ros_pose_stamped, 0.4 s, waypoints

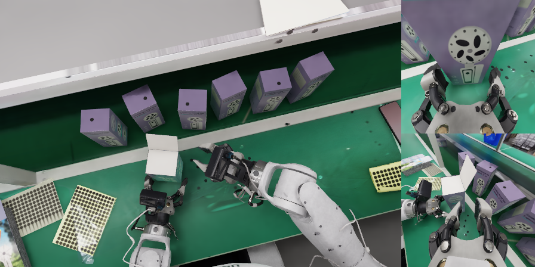R 357 -21 210, 56 77 -31, 82 -56 8, 30. L 340 81 53, 92 -35 -18, -36 -93 0, 99. Camera 234 3 921, 24 -6 -97, -22 -97 0
right_pose: {position: {x: 0.3567, y: -0.0208, z: 0.2102}, orientation: {x: -0.705, y: -0.397, z: -0.534, w: 0.246}}
right_gripper: {position: 0.0295}
left_pose: {position: {x: 0.3400, y: 0.0815, z: 0.0528}, orientation: {x: 0.754, y: -0.141, z: 0.631, w: 0.117}}
left_gripper: {position: 0.0991}

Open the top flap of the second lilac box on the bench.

right_pose: {position: {x: 0.3512, y: -0.0563, z: 0.1748}, orientation: {x: -0.722, y: -0.326, z: -0.565, w: 0.229}}
right_gripper: {position: 0.0454}
left_pose: {position: {x: 0.3048, y: 0.0964, z: 0.0675}, orientation: {x: 0.752, y: -0.149, z: 0.631, w: 0.123}}
left_gripper: {position: 0.0916}
